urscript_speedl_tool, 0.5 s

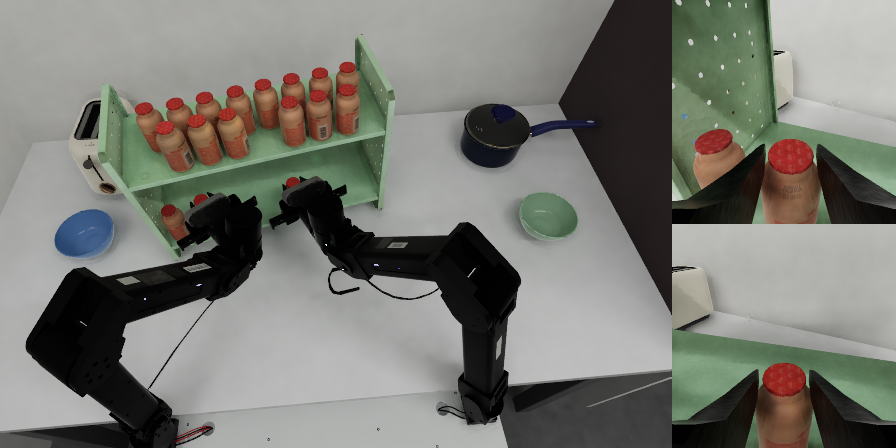R -104 692 549, -48 16 86, 87 -1 49, 37. L -290 681 501, -62 13 77, 78 2 63, 36. Camera 843, -2 84 54, 100 2 0

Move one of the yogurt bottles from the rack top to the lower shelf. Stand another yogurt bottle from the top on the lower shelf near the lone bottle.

speedl(in_tool([-0.002, -0.002, 0.001, 0.00, 0.00, -0.01]), a=5) # right
rq_move(187) # right
speedl(in_tool([-0.002, 0.001, 0.001, -0.01, -0.01, 0.01]), a=5) # left
rq_move(188) # left
